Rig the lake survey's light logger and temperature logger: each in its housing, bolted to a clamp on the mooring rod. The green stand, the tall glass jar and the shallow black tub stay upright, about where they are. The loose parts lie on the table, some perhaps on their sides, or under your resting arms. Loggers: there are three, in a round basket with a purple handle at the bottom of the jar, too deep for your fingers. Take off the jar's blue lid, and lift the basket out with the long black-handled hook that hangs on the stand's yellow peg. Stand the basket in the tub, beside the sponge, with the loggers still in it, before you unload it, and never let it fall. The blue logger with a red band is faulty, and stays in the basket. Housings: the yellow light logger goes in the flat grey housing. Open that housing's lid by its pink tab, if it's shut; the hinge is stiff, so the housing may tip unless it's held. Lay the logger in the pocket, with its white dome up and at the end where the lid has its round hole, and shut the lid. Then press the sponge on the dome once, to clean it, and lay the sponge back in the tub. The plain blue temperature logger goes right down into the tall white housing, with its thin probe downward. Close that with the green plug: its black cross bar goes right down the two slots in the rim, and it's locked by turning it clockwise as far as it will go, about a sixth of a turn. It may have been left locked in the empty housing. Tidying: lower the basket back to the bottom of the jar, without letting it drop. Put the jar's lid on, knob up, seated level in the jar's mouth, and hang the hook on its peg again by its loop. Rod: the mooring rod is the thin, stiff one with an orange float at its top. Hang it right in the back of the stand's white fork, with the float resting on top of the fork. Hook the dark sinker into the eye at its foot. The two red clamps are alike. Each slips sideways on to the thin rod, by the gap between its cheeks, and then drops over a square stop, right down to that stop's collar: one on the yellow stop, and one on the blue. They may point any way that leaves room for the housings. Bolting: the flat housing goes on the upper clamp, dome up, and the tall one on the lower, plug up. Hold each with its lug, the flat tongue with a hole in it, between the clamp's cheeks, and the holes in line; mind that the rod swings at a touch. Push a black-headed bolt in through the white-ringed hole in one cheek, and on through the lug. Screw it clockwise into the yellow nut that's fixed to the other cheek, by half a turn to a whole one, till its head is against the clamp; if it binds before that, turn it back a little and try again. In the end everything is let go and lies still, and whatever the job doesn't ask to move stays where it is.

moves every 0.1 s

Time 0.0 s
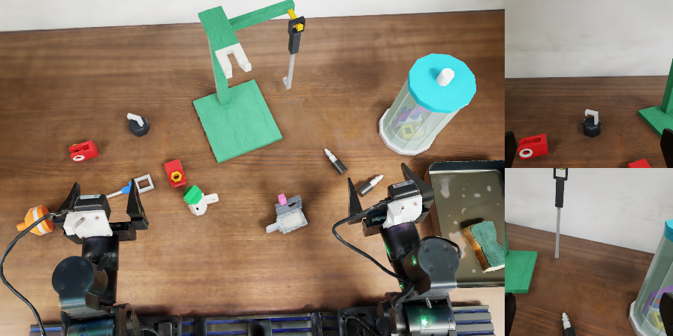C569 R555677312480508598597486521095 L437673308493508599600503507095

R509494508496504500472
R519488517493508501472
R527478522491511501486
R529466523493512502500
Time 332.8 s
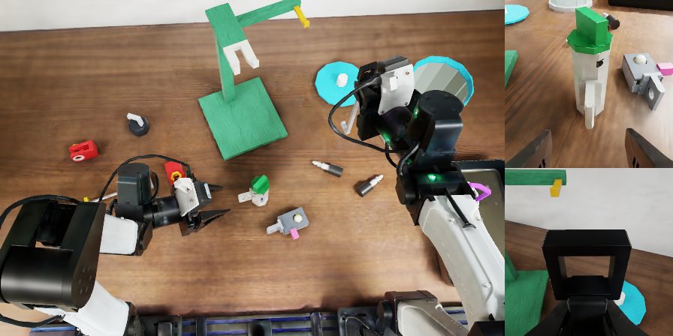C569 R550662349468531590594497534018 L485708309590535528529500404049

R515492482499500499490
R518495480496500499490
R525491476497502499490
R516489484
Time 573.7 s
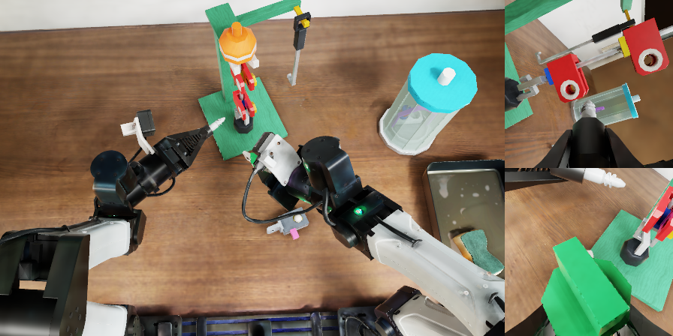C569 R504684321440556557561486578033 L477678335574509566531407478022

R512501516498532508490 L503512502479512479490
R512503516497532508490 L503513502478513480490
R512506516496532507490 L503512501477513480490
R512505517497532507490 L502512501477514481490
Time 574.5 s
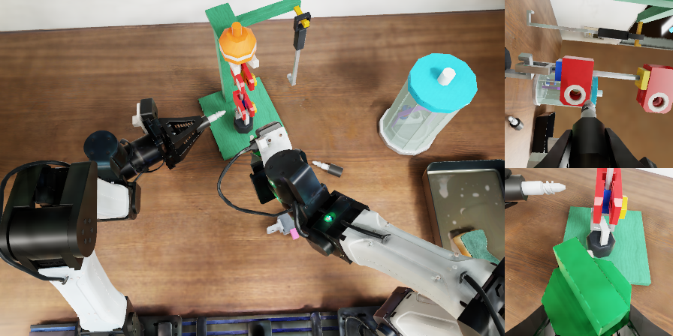C569 R504687327465556575590498543033 L475683343587501549494401512022

R505490521503511503490 L503509495485510493490
R503490519503508502490 L503508494488508494490
R503489519504507502490 L502509495489507495490
R504489518504506501490 L502509495490506496490
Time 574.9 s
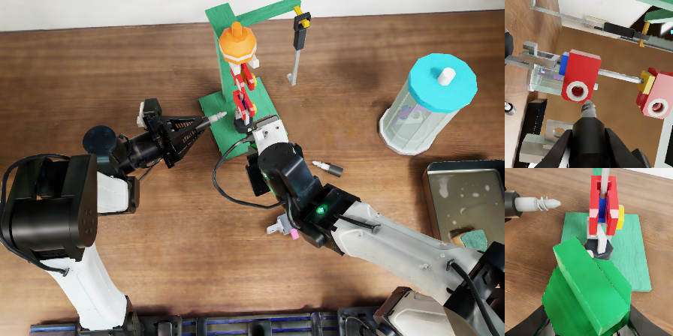C569 R503687331467555576591499540033 L475684343590500544489403523022

R505490515504506501490 L502507496493505497490
R505490512504505501490 L501508497492506496490
R506490510504505501490 L500510499489508495490
R506490510504505501490 L500510498489507496490
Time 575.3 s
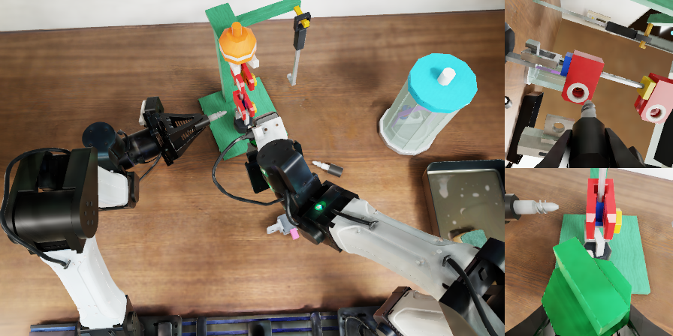C569 R503687332467555576592499540033 L474685345592499540486405529022

R506490509504505501490 L501508495491505497490
R505490509504505501490 L502506493494504499490
R505492508503504501490 L502507494495503499490
R504495505502503500490 L502506495497502500490
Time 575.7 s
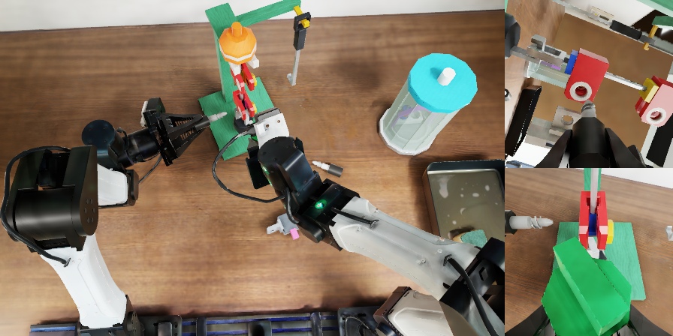C569 R504685334469553579593499537033 L475685344593499538485407534022

R503498503 L501505495
L501505496
L501504496
L501504497
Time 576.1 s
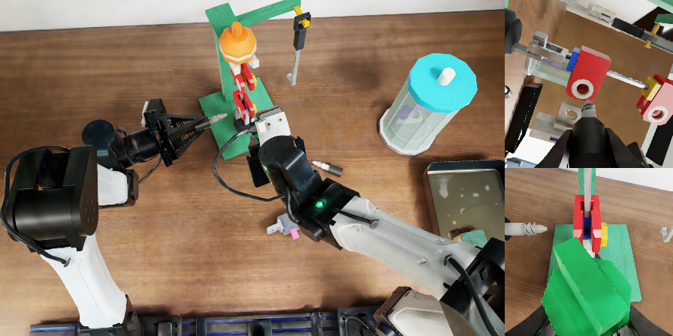C569 R504684334470552580593499536033 L475686344593499537486407535022

L500504498
L500503498
L500503498
L500503498
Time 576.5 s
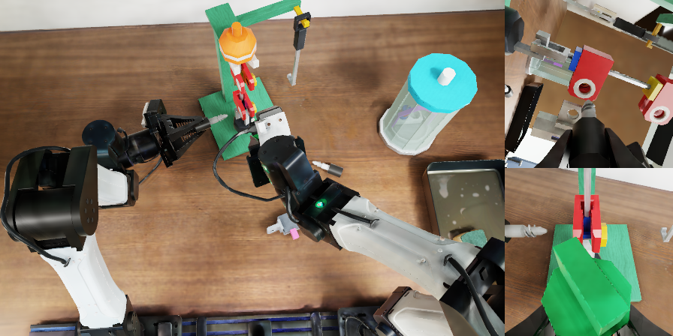C569 R504684334470553580593499536033 L475686344593500536486407535022

L500502499
hold
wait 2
R499500502 L503500501500501499490
R497500505 L505501501
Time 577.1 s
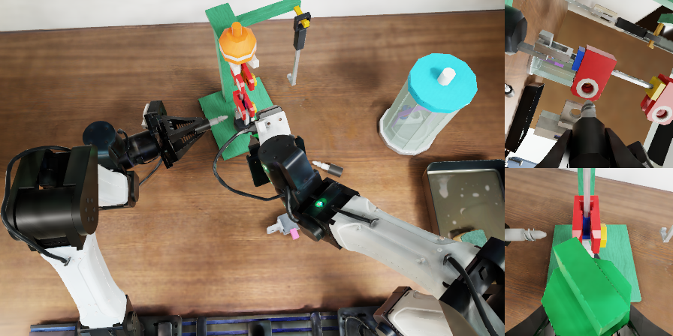C569 R504684335470553580593499536033 L475687343593500536486407535022

R497501505501500500490 L506500502
R496501506 L508498502501501499490
R497501506 L508496504
R497501506 L508497504
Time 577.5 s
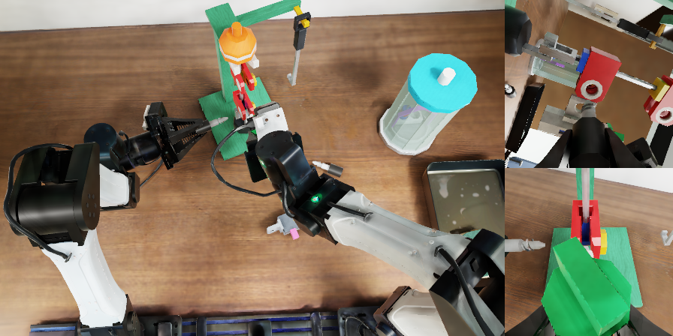C569 R504685337471552580594499535033 L475688343593500536486407535022

R498499504 L508495504
R498499501 L507494504
R498499500 L507494504
R498500499 L506494504
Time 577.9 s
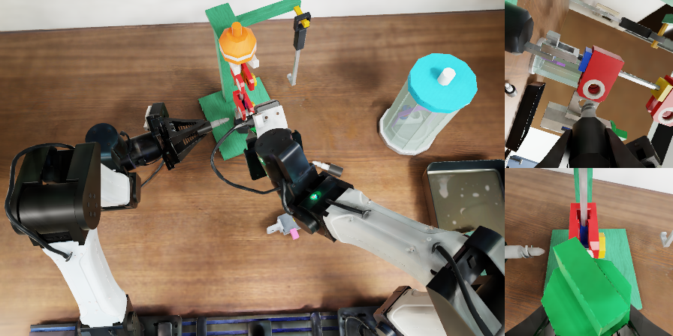C569 R504685338471552580594499534033 L476688343593500536486408536022

R498499499 L506494504
R498500499 L504494505
R498500499 L502496504
L501497503
